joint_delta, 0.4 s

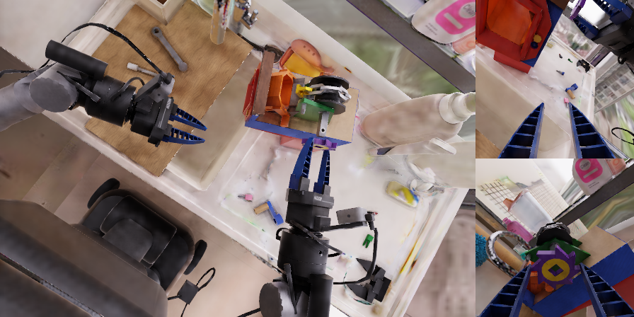R joints 16 -38 -12 -137 -67 21 -72, 431 -229 253, 92 39 0, 30 -70 -65, 69. L joints -10 37 -17 -121 88 48 109, 338 -16 140, 28 -93 -23, -76 -37 54, 33. Camera 249 -71 743, 15 -8 -98, 56 -81 15

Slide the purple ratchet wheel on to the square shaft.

R500500500500500500500459 L532505506454458461629499
